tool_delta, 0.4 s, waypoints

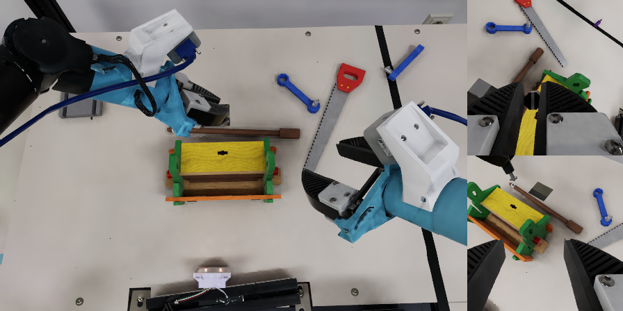R 129 416 139, -51 69 51, 77 10 63, 60. L -26 443 238, 71 68 14, 47 -33 -82, 16. Camera 619, 0 94 34, 100 0 0

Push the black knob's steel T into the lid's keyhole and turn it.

R487492493503498507501 L484514515498485530484
